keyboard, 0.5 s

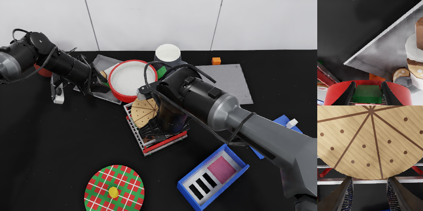R 20 537 281, -8 99 15, 90 1 43, 35. L -161 557 441, 55 82 16, -29 1 96, 26. Camera 628, 0 83 56, 100 0 0

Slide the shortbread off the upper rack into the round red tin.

R> a20 w40 i2 j1 L> a1 w2 x26
